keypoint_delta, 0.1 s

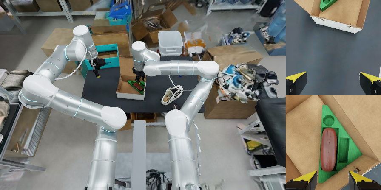R -41 1127 855, 0 100 0, 68 0 73, 49. L -409 996 857, 0 100 0, 12 0 -99, 85. Camera 1266, -2 85 53, 100 2 0

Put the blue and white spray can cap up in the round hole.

R511489499505500502496500498 L500500500501499496499499504
